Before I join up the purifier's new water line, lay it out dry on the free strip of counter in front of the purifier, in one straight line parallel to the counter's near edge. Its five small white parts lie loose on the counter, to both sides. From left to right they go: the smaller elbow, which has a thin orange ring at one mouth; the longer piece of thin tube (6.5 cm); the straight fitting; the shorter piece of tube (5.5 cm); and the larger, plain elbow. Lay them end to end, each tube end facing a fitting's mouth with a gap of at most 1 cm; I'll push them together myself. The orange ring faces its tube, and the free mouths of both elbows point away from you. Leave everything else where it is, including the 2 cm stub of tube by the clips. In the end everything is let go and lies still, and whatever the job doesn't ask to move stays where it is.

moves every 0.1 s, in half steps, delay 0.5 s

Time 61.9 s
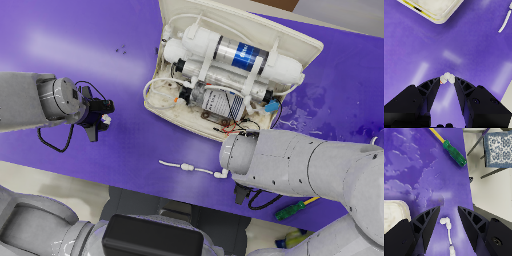C580 R536721248514597481465487407039e561588244 L438727293517598504521500402036e396593265

L534500483496530495500e504506511
L547500471495542493500e506510517
L549500466496552495500e507512519
L551500459494560496500e509516522
L549502453494566496500e509518524
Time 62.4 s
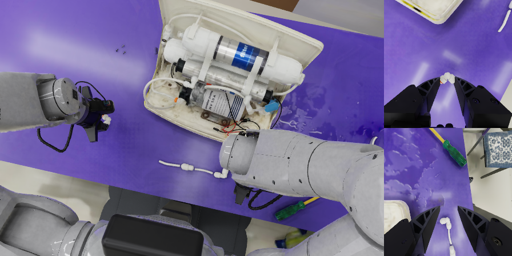C580 R536721248514597481465487407039e561588244 L438727292517598503516500401036e396594266

L538502455495568498500e510520526
L530502461497568499500e509520524
L522500468501566502500e509520524
L516500475501560504500e509520522
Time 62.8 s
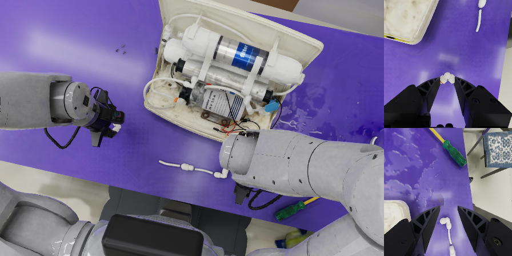C580 R536721248514597481465487407039e561588244 L446727287520598494486497401036e397595268

L512502482501552504500e508520521
L508502493503544503500e506516517
L506500498503532503500e504512511
L502500499503518501500e503508507
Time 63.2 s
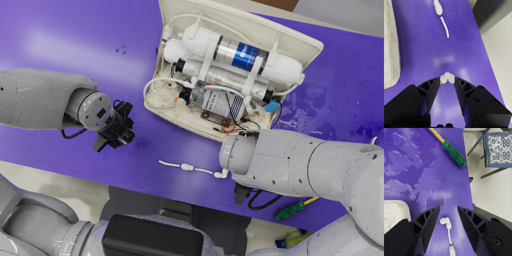C580 R536721248514597481465487407039e561588244 L453727278513598483436495423036e399599273

L502502499500508500500e501504504
hold
hold
hold
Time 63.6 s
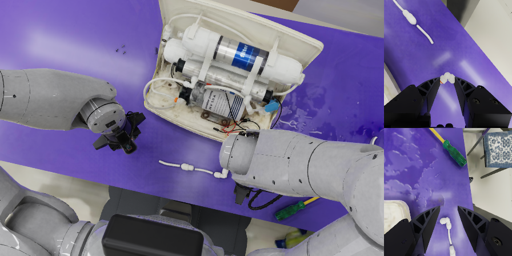C580 R536721248514597481465487407039e561588244 L455727276505598483416495447036e401602276

hold
L504500499500506500500e503500503
L515498494501522497500e512500508
L529498487500544494500e523502515
